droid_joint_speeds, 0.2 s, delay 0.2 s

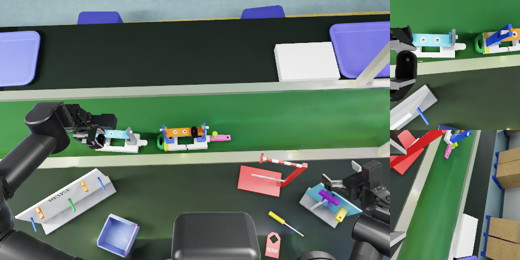R joints 23 -20 -42 -133 1 54 65, 354 -427 252, 75 33 -57, 40 -92 -1, 107. L joints -104 66 -123 -90 22 13 -64, 463 388 225, -1 -17 -98, -100 5 0, 45. Camera 76 23 1252, 38 2 -92, 1 -100 -2

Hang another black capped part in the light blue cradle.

[0.00, 0.00, 0.00, 0.00, 0.00, 0.00, 0.00, 0.00, 0.18, -0.39, 0.07, 0.60, 0.17, -0.19, -0.06, 1.00]
